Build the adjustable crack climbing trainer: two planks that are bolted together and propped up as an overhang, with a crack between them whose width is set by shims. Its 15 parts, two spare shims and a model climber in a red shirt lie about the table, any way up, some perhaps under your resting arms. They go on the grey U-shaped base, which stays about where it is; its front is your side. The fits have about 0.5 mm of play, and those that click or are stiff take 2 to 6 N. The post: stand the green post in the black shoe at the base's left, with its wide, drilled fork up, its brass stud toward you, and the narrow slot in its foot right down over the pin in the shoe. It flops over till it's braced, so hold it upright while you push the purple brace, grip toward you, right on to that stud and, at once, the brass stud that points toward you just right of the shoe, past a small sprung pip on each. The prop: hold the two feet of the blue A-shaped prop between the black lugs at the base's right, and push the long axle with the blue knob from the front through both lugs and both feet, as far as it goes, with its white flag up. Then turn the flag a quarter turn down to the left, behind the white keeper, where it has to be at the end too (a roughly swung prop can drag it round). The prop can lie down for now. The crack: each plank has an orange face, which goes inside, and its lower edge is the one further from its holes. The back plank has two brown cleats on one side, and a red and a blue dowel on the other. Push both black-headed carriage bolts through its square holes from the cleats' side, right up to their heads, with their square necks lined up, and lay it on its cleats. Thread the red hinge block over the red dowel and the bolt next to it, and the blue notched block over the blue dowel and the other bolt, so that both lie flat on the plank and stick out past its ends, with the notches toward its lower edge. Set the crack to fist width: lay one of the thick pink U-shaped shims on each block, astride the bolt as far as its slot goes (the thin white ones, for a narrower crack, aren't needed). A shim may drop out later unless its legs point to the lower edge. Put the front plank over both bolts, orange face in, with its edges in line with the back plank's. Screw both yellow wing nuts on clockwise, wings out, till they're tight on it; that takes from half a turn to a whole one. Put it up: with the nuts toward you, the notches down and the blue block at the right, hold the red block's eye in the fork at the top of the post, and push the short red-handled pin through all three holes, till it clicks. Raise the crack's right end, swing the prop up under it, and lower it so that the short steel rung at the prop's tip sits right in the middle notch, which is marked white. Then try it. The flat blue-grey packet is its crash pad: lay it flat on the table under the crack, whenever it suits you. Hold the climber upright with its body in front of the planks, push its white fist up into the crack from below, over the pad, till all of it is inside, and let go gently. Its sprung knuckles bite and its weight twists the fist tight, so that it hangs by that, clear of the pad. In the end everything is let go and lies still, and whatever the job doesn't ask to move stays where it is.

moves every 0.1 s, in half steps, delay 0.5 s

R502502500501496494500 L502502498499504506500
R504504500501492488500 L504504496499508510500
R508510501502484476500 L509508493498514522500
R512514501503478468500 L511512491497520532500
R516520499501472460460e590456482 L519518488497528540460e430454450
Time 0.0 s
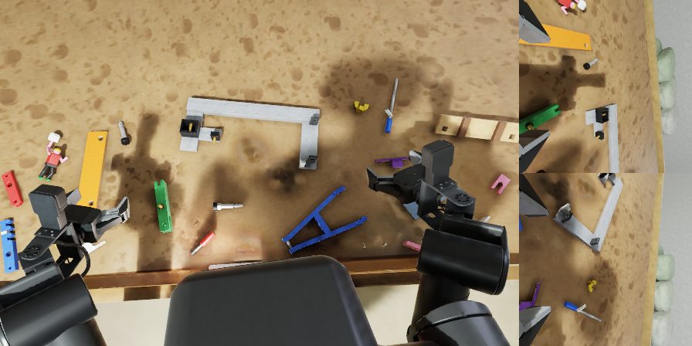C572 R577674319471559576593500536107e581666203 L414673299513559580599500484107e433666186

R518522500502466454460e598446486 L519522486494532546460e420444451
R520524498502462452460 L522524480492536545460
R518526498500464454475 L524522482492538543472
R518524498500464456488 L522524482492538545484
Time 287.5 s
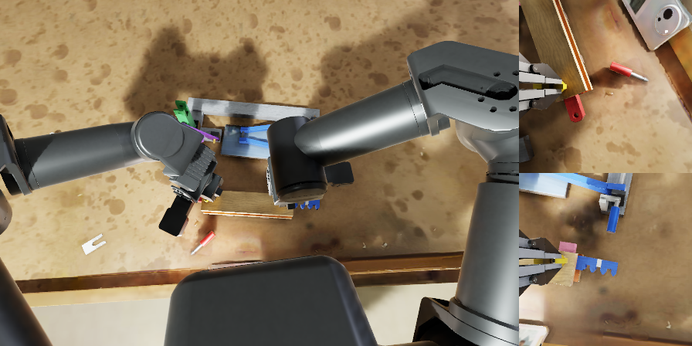C572 R519691298501600500507500400007e571581297 L470693301501600501409500542008e407597275

R500504500498528500493
R500504500498530500493
R500504500500532500493
R500504498500534502493
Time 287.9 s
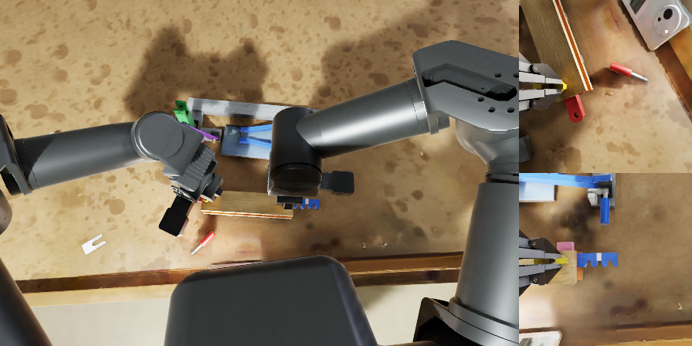C572 R519691298501600501492501400007e572582297 L470693301501600501409500542008e407597275

R500504498500542502493
R500504498500546500493
R500504498500556500493
R500504498500564502493
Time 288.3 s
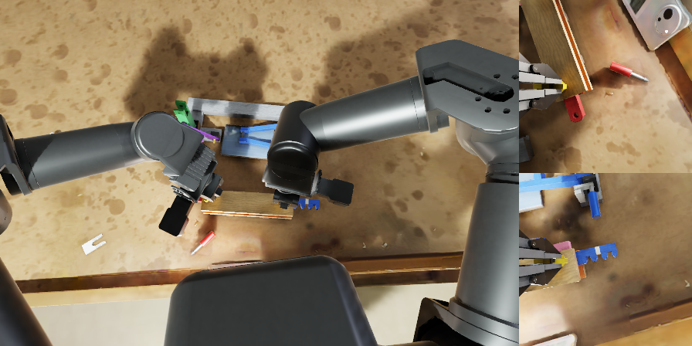C572 R519691298502600500471501404007e573583297 L470693301501600501409500542008e407597275

R500504498500566502493
R500504498498568502493
R500504496500570502493
R500502496500570502493
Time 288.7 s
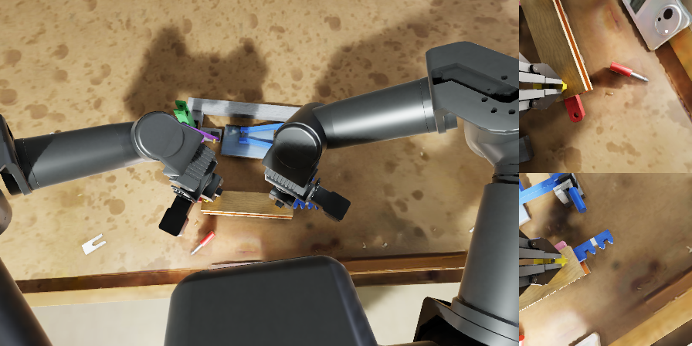C572 R519691298502600501442502418007e576584297 L470693301501600501409500542008e407597275

R498502496500570502493
R498502496500570502493
R498500496500568502493
R498500496500568502493
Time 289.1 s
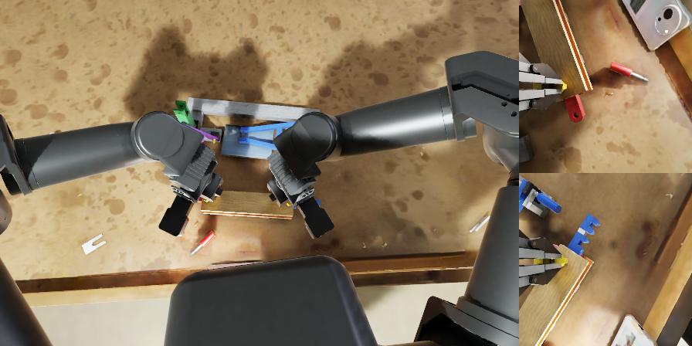C572 R519692299502600500410502456007e584587295 L470693301501600501409500542008e407597275

R498500496500556502493
R496500496500542500493
R496502496500538500493
R496502498500538502493
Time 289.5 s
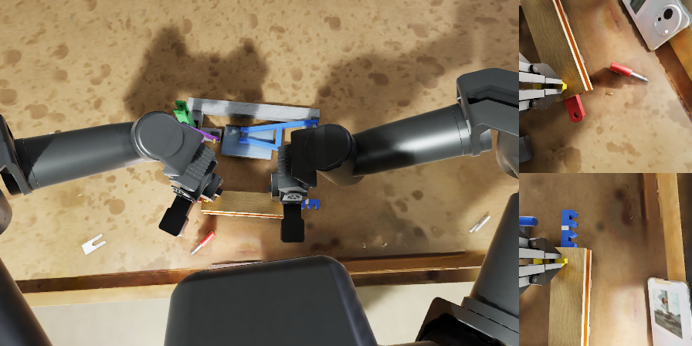C572 R519692299502600500400502508007e591591293 L470693301501600501409500542008e407597275

R496502498500538502493
R496502498500538502493
R496502498500538502493
R496502496500540502493
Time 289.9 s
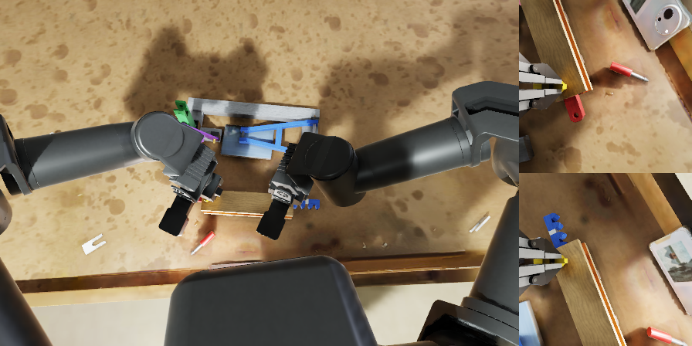C572 R519692299502600500411502546007e592596293 L470693302501600501409500542008e407597275

R496502496500540500493
R496502496500538500493
R494502497500538502493
R494500497500538502493
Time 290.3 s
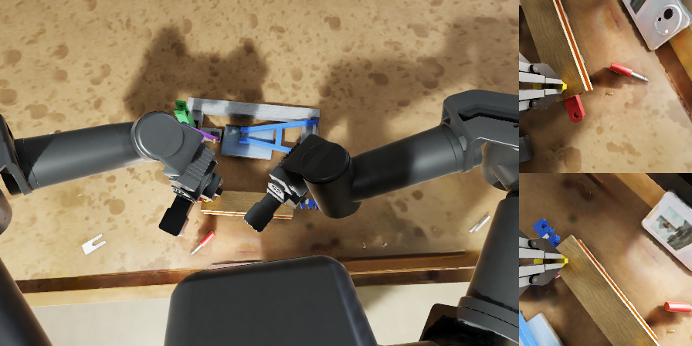C572 R519692299501600500428501569007e592601293 L470693302501600501409500542008e407597275

R494502495500538502493
R494502495500540502493
R494504497500536502493
R496496500500536500493e468452523
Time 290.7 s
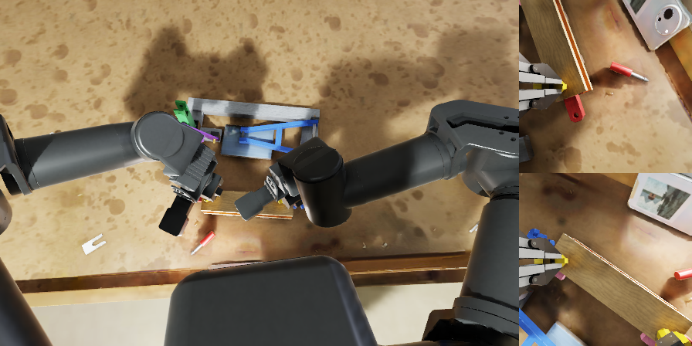C572 R519692299502600500451501587007e590608292 L470693302501600501409500542008e407597275

R496490498500538500493e472460518
R496482500500540500493e479470512
R496478500500538500493e485478509
R496480504500536500493
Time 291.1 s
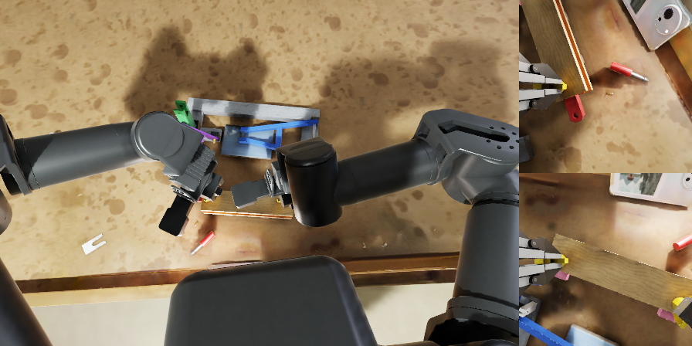C572 R519692298501600500474500597007e587614292 L470693302501600501409500542008e407597275

R495490510500532500493
R495502508500528502493e497458506
R495506506502528502493e499450506
R499502510504528500493
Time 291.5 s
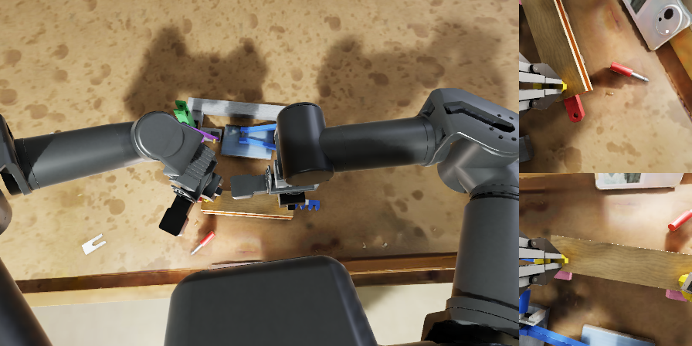C572 R519691298501600500494500600007e584609295 L470693302501600501409500542008e407597275

R499502510502532500493
R499504508502536500493
R500500500500500500493
R500500500500500500493
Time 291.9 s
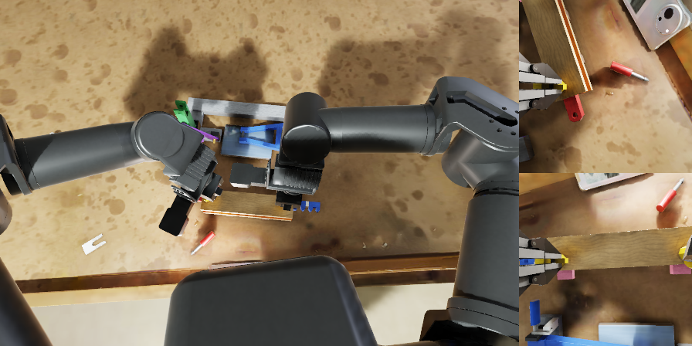C572 R519691297501600498519501598007e583604295 L470693302500600502409500542008e407597275

R498498498500508500493
hold
hold
hold
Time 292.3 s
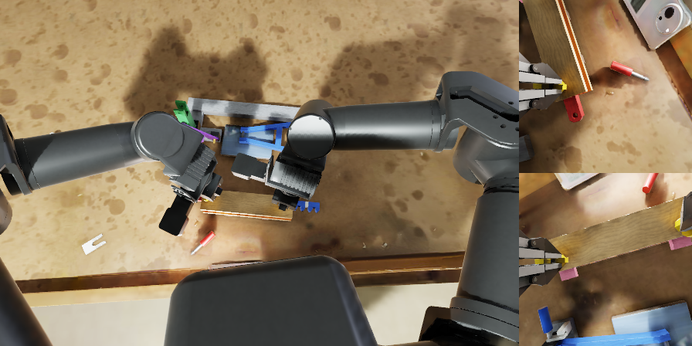C572 R519692297501600499534501594007e584601295 L470693302500600502409500542008e407597275

R500498502500500500493
R500498502500498500493
R500500502500496500493
hold
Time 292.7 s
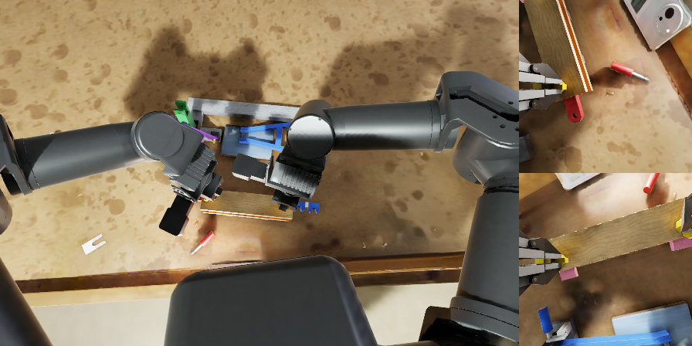C572 R519692297501600498535501594007e584601295 L470693302501600502409500542008e407597275

hold
hold
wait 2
R500498500500498500520 L498500498500500500520
R500498500500498500520 L498500498500500500520
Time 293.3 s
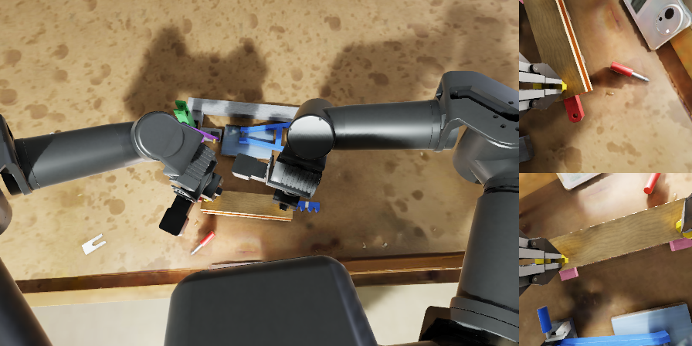C572 R519692297501600498534501594007e584601295 L470693302501600502409500542008e407597275

R500500500502500500516 L500500500500500500515
hold
hold
L500498504
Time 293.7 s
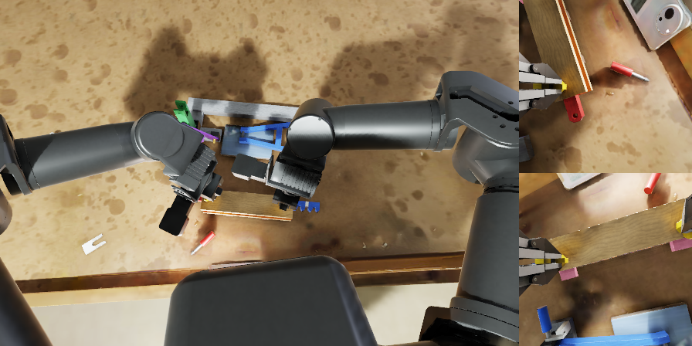C572 R519692297501600498534501594008e584601296 L470693302501600502409500542009e407597275

L500498504
hold
hold
hold
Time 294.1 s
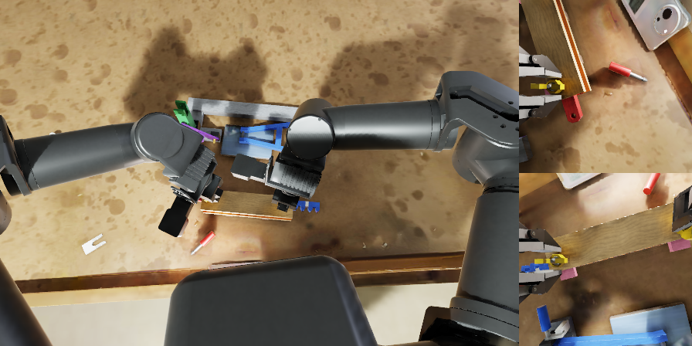C572 R519691297501600499533501594026e584601296 L470693301501600501409500542026e407597275

hold
R500486500
R500472500
R500452504
R500438504
R497446508503496508540 L502486500
R497458508503494516540e535468487 L500472500
R500472502502494520540e548484480 L500450500
R499480506506494523523 L498438502
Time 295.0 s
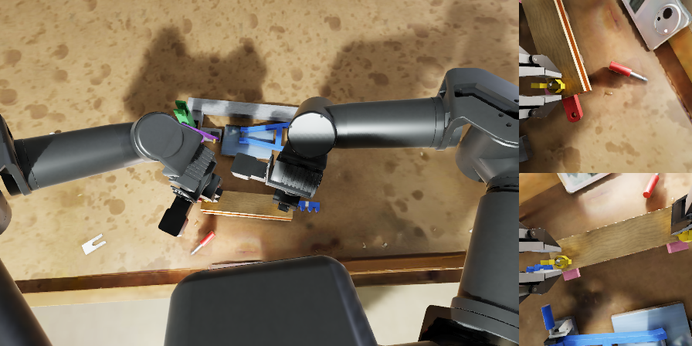C572 R519688297501600498534501594026e585599295 L469693301500600501409500542026e407597275

R498488500504494522511 L499436494498506504513
R498492496502496520500 L498440482493510507513
R496496498502496518500 L500458472491516511508
R498498498502496518500 L499478468491518513500
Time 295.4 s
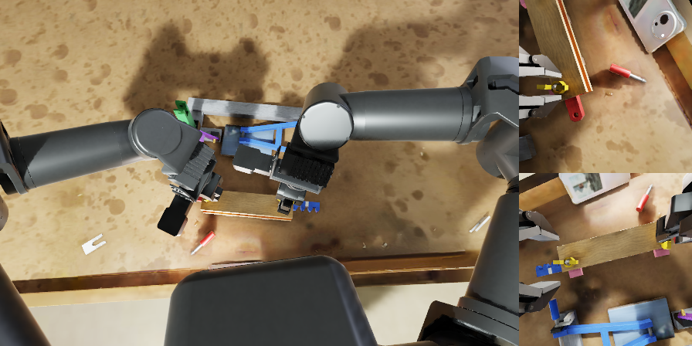C572 R519678298492600500530502595068e591593293 L470688301501600500409500542026e407594274

R498500498502494518500 L498516454484524517500e538512523
R500500498502494518500e541506471 L497544444478528520500e552532531
R498502498502496518500e539506469 L504574436474528518500
R502504498503496516500 L501590438474526518500
